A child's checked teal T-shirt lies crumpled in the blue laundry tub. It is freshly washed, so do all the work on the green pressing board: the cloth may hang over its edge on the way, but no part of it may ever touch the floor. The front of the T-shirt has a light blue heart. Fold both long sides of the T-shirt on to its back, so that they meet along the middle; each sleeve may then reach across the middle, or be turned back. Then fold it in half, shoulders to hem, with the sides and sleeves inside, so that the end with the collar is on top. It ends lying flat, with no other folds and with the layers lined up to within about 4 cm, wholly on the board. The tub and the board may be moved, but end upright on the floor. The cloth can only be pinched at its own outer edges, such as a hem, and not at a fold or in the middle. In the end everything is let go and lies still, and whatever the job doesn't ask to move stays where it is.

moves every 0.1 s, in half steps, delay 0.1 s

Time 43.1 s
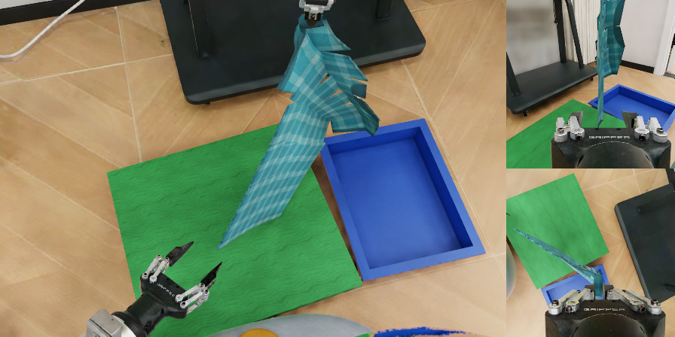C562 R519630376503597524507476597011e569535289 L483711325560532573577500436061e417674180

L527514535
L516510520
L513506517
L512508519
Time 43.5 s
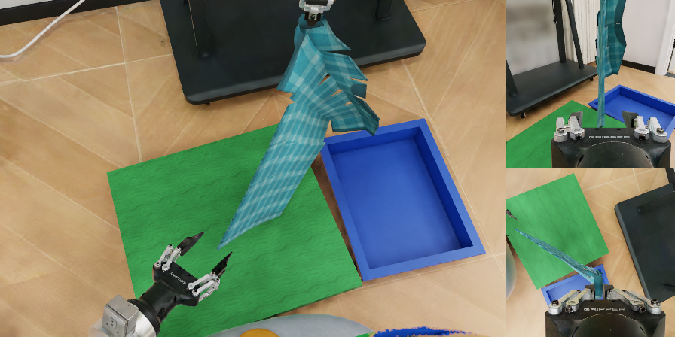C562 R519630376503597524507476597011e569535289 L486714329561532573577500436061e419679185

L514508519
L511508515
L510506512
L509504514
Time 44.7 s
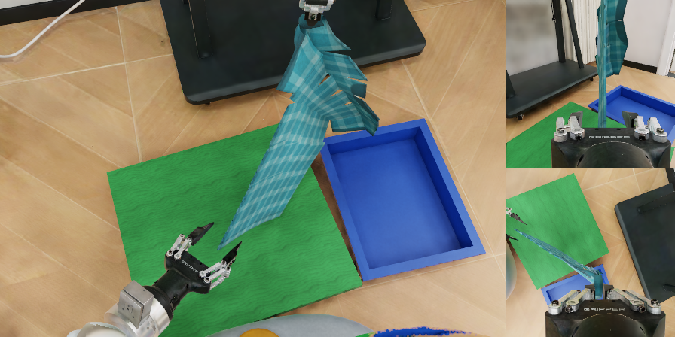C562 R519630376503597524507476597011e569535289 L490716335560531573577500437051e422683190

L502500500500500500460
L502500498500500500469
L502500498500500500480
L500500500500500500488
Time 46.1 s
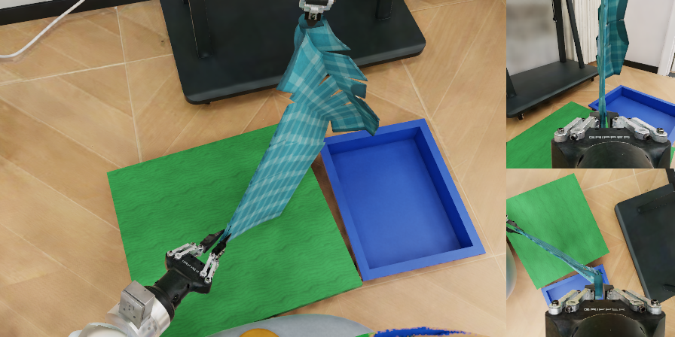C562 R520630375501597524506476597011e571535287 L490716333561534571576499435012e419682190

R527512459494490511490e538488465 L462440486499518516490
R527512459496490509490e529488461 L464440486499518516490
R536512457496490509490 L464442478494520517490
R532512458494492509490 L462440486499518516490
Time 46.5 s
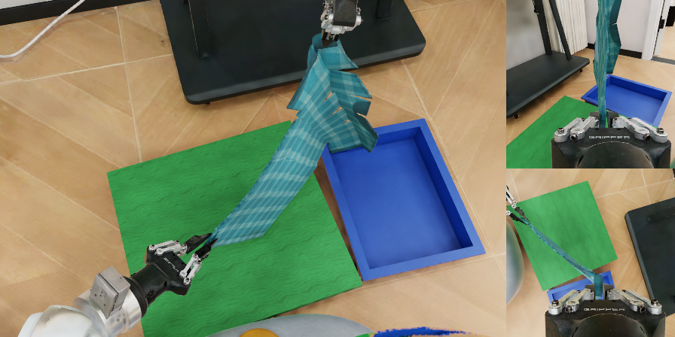C562 R525632367492598520500480598011e579534282 L483705328566544560566504425012e407674194

R532514458494490509490 L463442484499518516490
R531514453494488511490e543498464 L462442479496520518490e421428534
R530512455494490511490e534498465 L464442486498518518490e425426533
R530512457496492509490 L463446484498518518490
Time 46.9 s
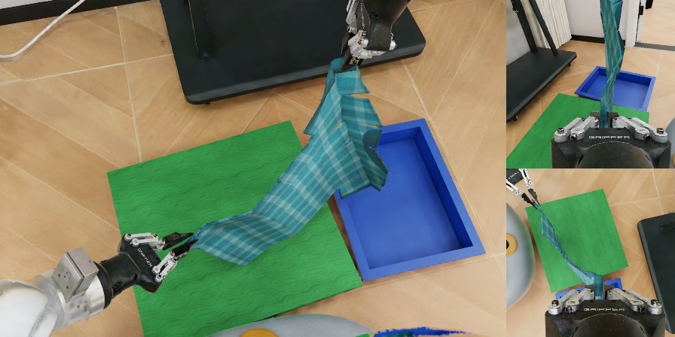C562 R531635359484597515494483598011e589534277 L476695324568553550555508417012e394662200

R531514453495490511490 L462442477494520517490
R530514457494490511490 L463446484496516518490e444416531
R530514457494490511490 L462444486498516518490e447408529
R530514455494488511490 L462444477496520520490
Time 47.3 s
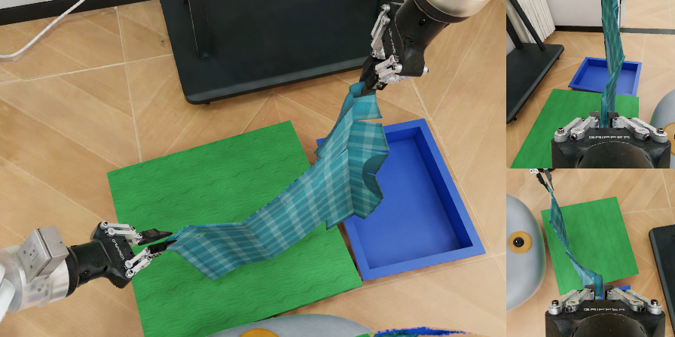C562 R536637351476596511488486598011e599536271 L470685318568562539543510410012e383648206

R526512457494490511490 L463448482496518518490
R526512457495492511490 L460448487497518516490
R528514455495490511490 L461448483495518515490e478440526
R525514458494490509490e560534480 L462448488497514516490e482446525
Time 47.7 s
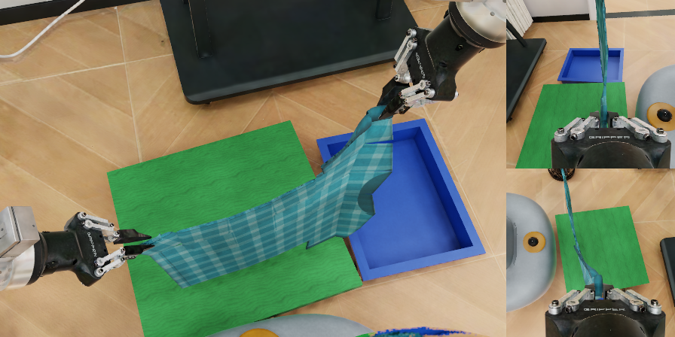C562 R542640342468594505481488598011e609540267 L463675313565571527528510405012e378637211

R516508475497494505490e539524492 L477470493498508510490
R511504480497496505490 L482476496498508508490
R513506478497494505490 L481476492496508507490e493478515
R513508480497496505490 L483472494499508506490e492470510
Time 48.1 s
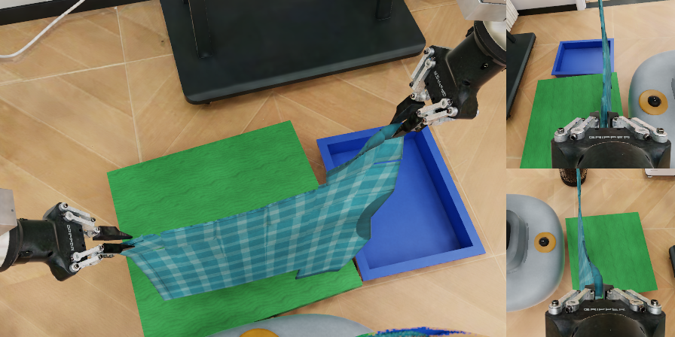C562 R545641338464593502478490597011e616545265 L459669311562576521521509403012e376632214

R510506482499496504490 L481480494498506508490
R507504485499496504490e530522494 L487484495499504506490
R507504487e529524498 L490484498499504504490
R505504489497498503490 L491486496499504504490e495478503
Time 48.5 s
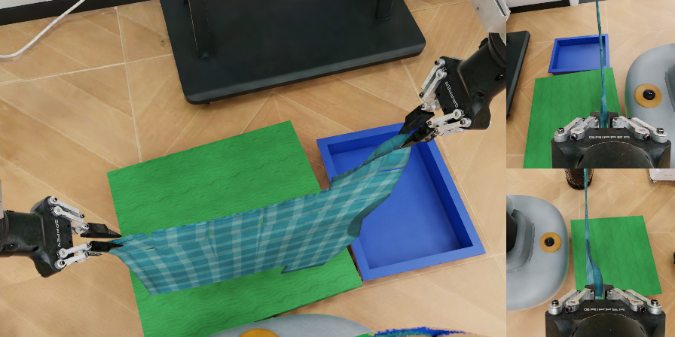C562 R547642335462592500476490597011e620548263 L456666309559579517517509402012e375628216

R505502487 L492486498500504502490e496472501
R507504487500496502490 L486488497499504504490
R504502491e521520498 L490492498
R501502494e518516502 L496494501
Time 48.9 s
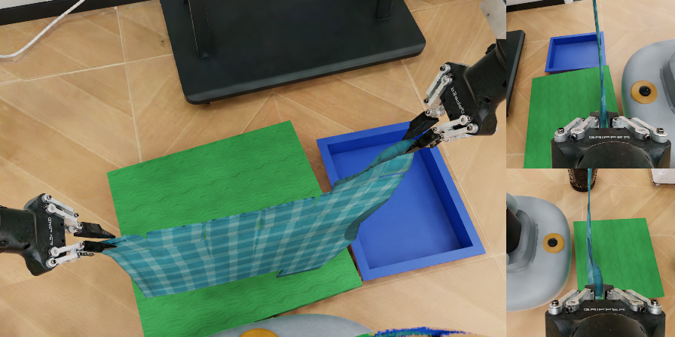C562 R548642334461592499474490596011e623550263 L455664309558580515514509401012e374626217

Le498490498
hold
L496500501
hold
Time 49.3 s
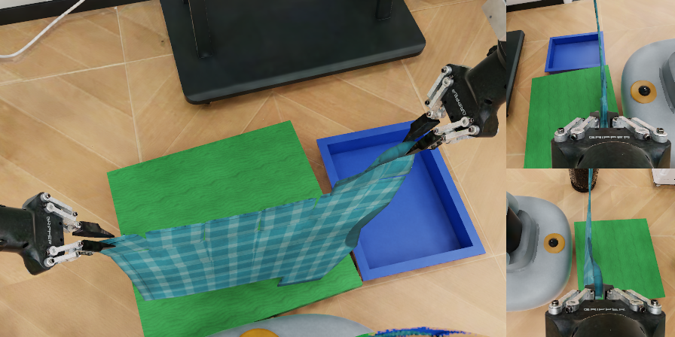C562 R548642333460592499474490596011e625552263 L455664309559580515514508401012e374625217

hold
hold
hold
hold
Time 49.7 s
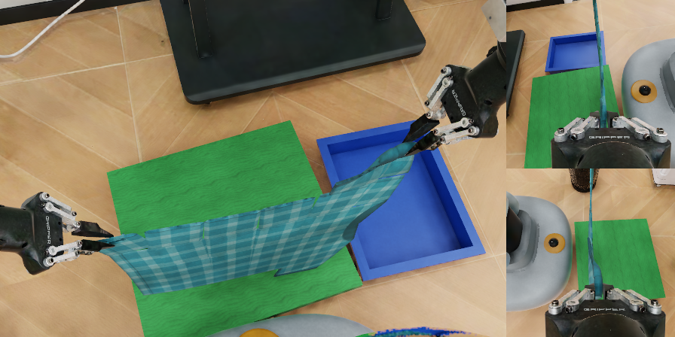C562 R548642333460592499474490596011e625552263 L455663309558580515514509401012e374625217

hold
hold
hold
hold
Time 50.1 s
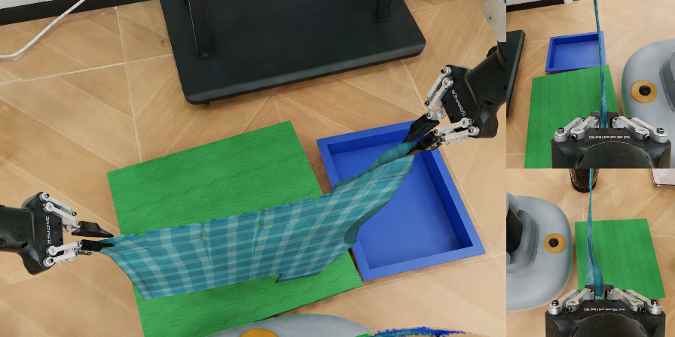C562 R548642333460592499474490596011e625552263 L455663309558580515514509401012e374625217

hold
hold
hold
hold
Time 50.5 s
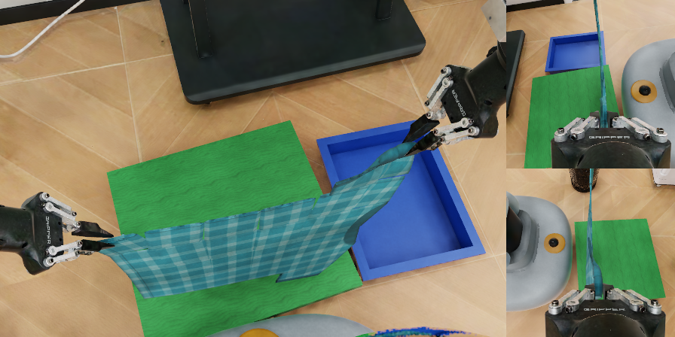C562 R548642333460592499474490596011e625552263 L455663309558580515514509401012e374625217

hold
hold
hold
hold
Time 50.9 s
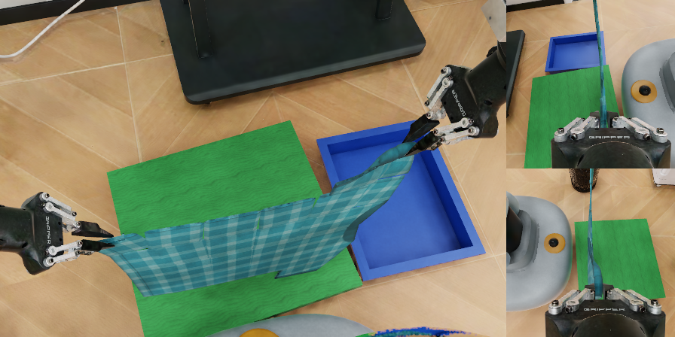C562 R548642333460592499474490596011e625552263 L455663309558580515514509401012e374625217

hold
hold
hold
hold
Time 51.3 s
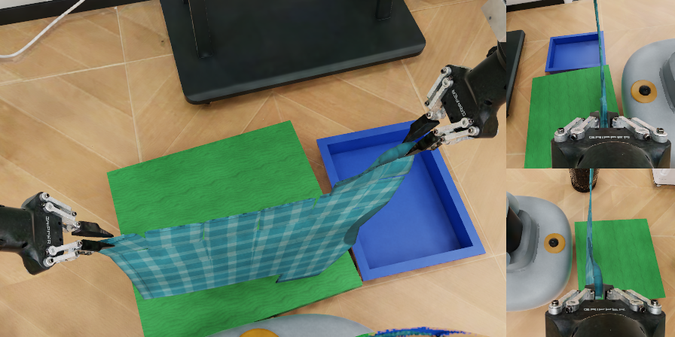C562 R548642333460592499474490596011e625552263 L455663309558580515514509401012e374625217

hold
hold
hold
hold
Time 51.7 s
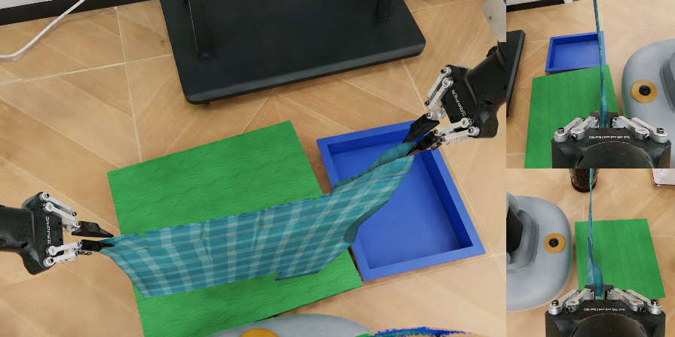C562 R548642333460592499474490596011e625552263 L455663309558580515514509401012e374625217

hold
hold
hold
hold
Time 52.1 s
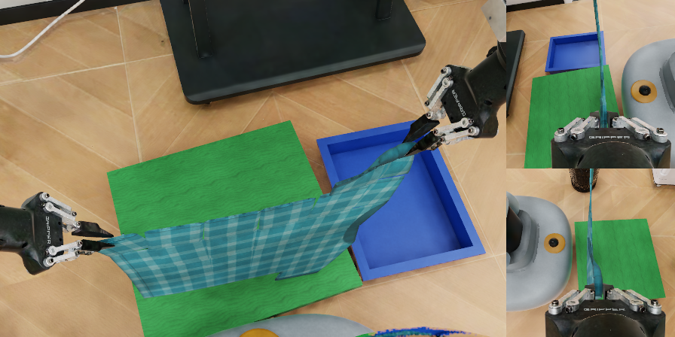C562 R548642333460592499474490596011e625552263 L455663309558580515514509401012e374625217

hold
hold
hold
hold
hold
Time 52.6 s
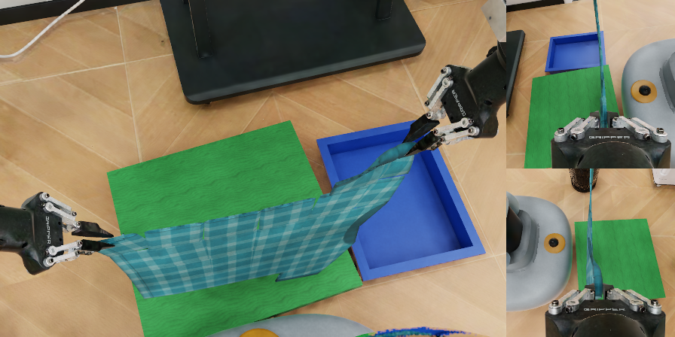C562 R548642333460592499474490596011e625552263 L455663309558580515514509401012e374625217

hold
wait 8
R496524507 L498524508499500504490
R492548517502500502490 L499548516498500508490
R492564517 L504560517496500507490
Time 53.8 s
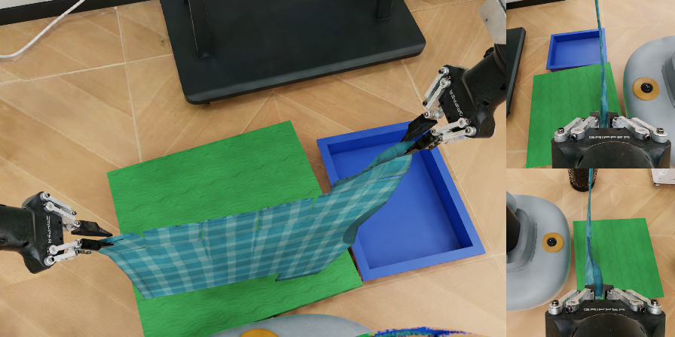C562 R547646335460592500474489596011e625553265 L454668311556582516514509401012e374626219

R493566515500500500490e513528542 L505560515496500507490
R493566515502500500490e513530542 L503560515496498507490e499504522
R486562515 L505562515496498507490e499502522
R489564514502500502490 L502562517496500507490
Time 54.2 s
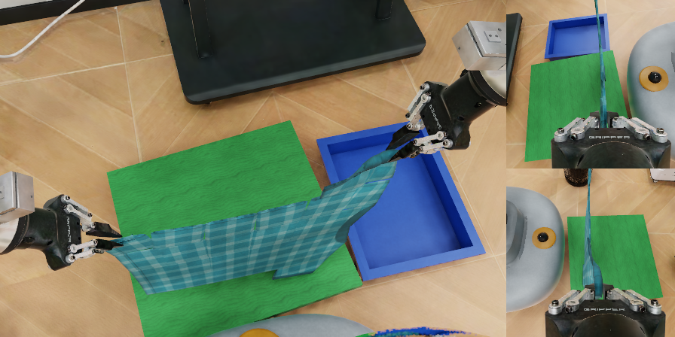C562 R545659339459591502474487596011e626557273 L454680314551585515515508402012e375629224

R490564516 L502560517496500507490
R491564514500500500490 L502560519496500507490
R492564519502500500490e500526545 L504562517496500507490
R488558534506500501490e498528549 L501556531501498506490e504510528
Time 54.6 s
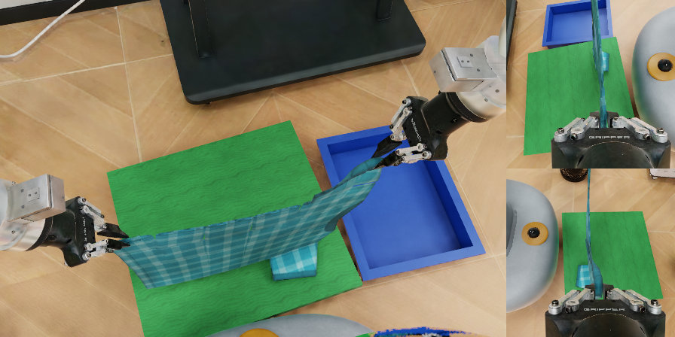C562 R544671343459591504474484595011e626560282 L454692319545588514515508401012e375632229

R483550548505500503490 L496548544505496505490e505508526
R487534542506500501490 L494532538505498503490
R490534547506500501490 L495530542508498502490
R484534556508500502490 L493534552510498502490
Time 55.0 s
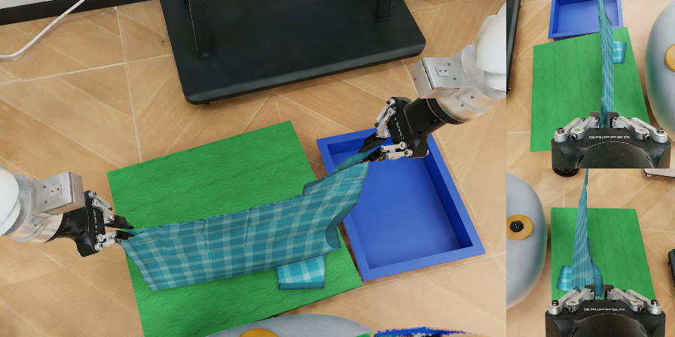C562 R541678352457590508474479594011e623564291 L452699328542588519517514402012e377635234

R484538564510500502490 L492540556510498502490
R483544560510500502490 L492544554508498502490
R486550556508500502490 L495548550508498502490
R484554554506500501490e481536551 L496550548508500502490
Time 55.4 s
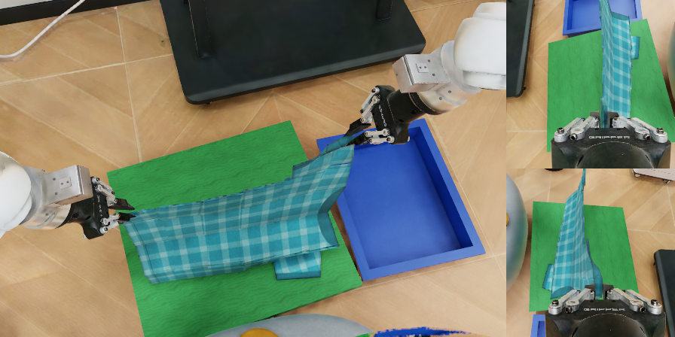C562 R537686364456589514475472593011e619568300 L450707339541587527518521404012e378639238

R484554554508500502490e481540551 L496552546506500501490
R482554553508502502490 L496554548506500501490
R483554551508500502490 L496554548506500501490
R483556550508500502490 L496556546506500501490
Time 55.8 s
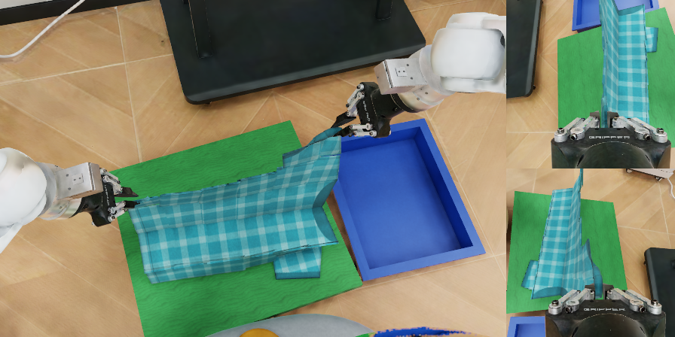C562 R533696375455587520475466591011e614574309 L449717350540586531517527405012e381644243

R485560548506500501490 L496558546506500501490
R485560548506500501490 L496558544506500501490
R485560550506500501490e477550542 L495558542506498501490
R485562548506500501490e477554538 L495558542506498501490
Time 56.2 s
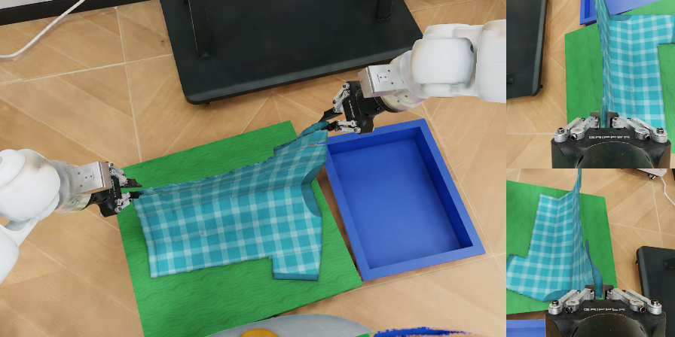C562 R531707384454585524476462589011e608581318 L448727359538585536517532407012e385650247

R483560548508502502490 L497560542506500501490
R484562546508500502490 L497560542506500501490
R484562544506500501490 L495562540504500501490
R486564546506500501490 L495562540503500503490
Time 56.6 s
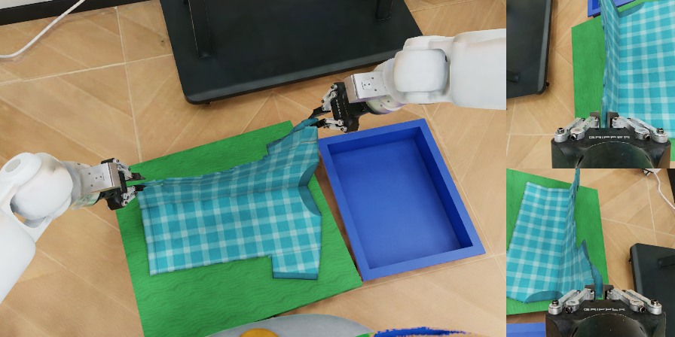C562 R527718394453583529476457587011e602591325 L447738369538583540516537409012e389655252

R484562546 L495562542503498503490
R486564544504500499490 L497562540504500501490
R487558542e475562521 L496558536
R492540525e489546512 L495540521
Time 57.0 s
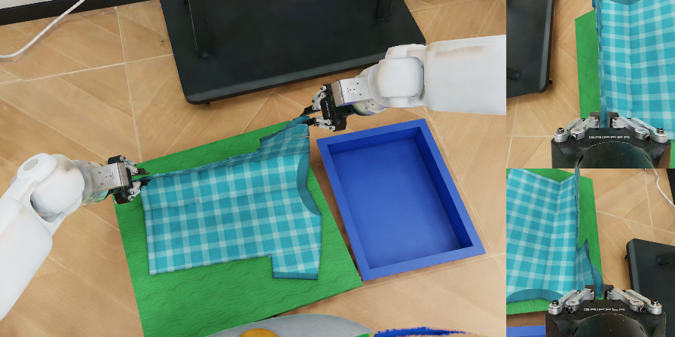C562 R524730402453582531476454585011e596601330 L446749377537582543516540410012e395660258

R493532523502502502490 L496532520502498500490
R491530523 L497528522e522520513
R492532519 L500532516
R494526517502500500490 L503524513
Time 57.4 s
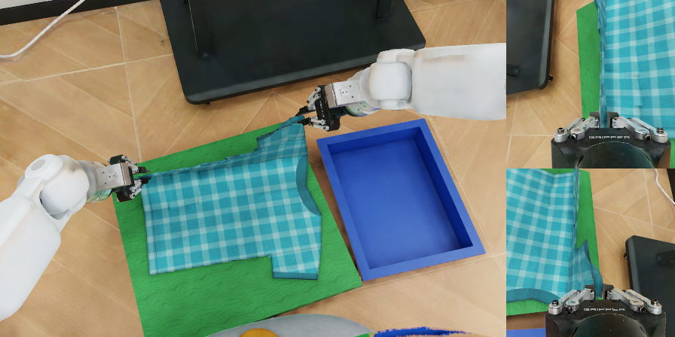C562 R523735406452582532477453585011e593608332 L445755381536582544516541410012e399662261

R495520513 L501518513
R495516511 L501514513502500500490
R496514509 L501512513
R494514509502500500490 L502512509
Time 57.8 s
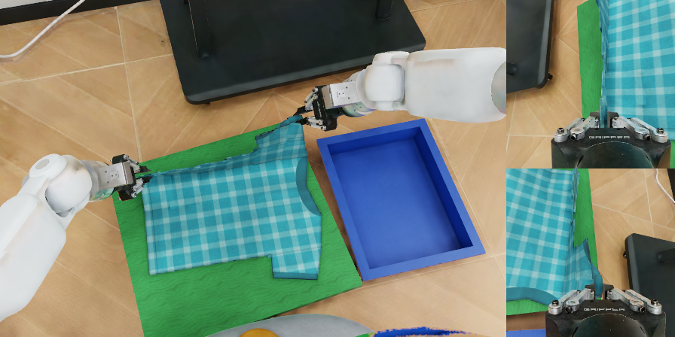C562 R523738409452582533477452585011e590611333 L444758383536582545516542411012e401664263

R494516509 L502512509
R494514507 L502512509
R497508505 L503508505
R498504502 L504502501
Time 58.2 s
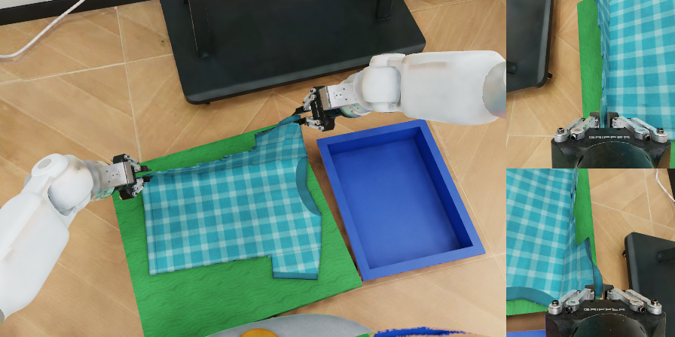C562 R522741410452581533477452584011e589613333 L444760384536582545516541410012e403665265

L504500501
L506500501
L506500501
L506500501
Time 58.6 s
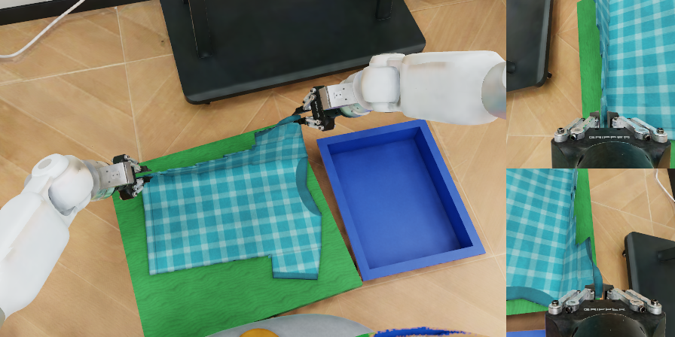C562 R522741410452581533477452584011e589614333 L444760385536582544516541410012e403665265

hold
hold
hold
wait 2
R504488472499502504490 L499504496504504501490
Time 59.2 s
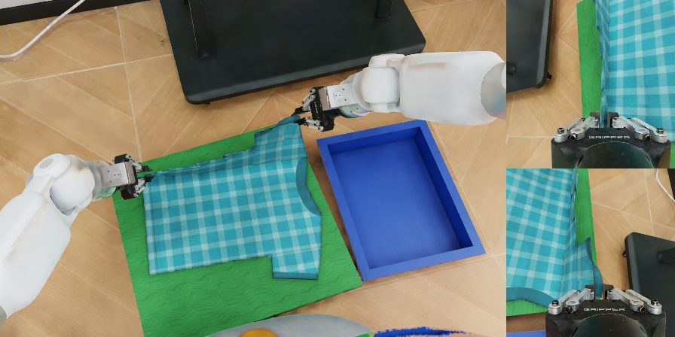C562 R522741410452581533477452584011e590613333 L445760385536582544516542410012e403665265

R510476447496504507490 L498510489508506502490
R512478447494502507490 L495514485506506501490
R510482445494500507490 L498516483504506501490
R510482435496500507490 L497512485506506501490
